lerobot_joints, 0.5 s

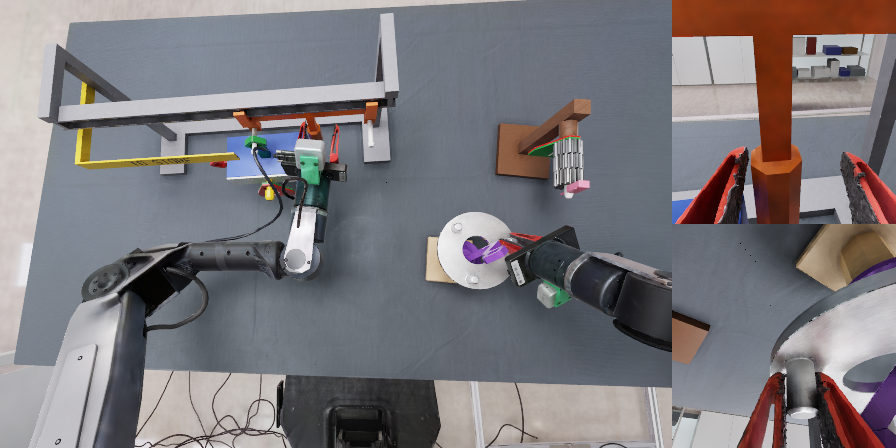R joints 26 110 -33 -38 -71 -125, 354 -270 161, 39 20 -90, -46 89 -1, 14. L joints -8 159 -68 122 84 -88, 548 52 196, 99 -13 -6, -13 -99 -3, 50. Camera 304 -8 717, 15 7 -99, -2 -100 -7
{"right_j1.pos": 26.3, "right_j2.pos": 110.2, "right_j3.pos": -33.2, "right_j4.pos": -37.9, "right_j5.pos": -70.7, "right_j6.pos": -124.8, "right_grip.pos": 14, "left_j1.pos": -7.6, "left_j2.pos": 158.8, "left_j3.pos": -68.2, "left_j4.pos": 121.9, "left_j5.pos": 83.5, "left_j6.pos": -88.1, "left_grip.pos": 51}

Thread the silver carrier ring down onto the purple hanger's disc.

{"right_j1.pos": 23.8, "right_j2.pos": 111.1, "right_j3.pos": -32.6, "right_j4.pos": -40.6, "right_j5.pos": -71.2, "right_j6.pos": -123.5, "right_grip.pos": 0, "left_j1.pos": -7.6, "left_j2.pos": 158.8, "left_j3.pos": -68.2, "left_j4.pos": 121.9, "left_j5.pos": 83.5, "left_j6.pos": -88.1, "left_grip.pos": 51}
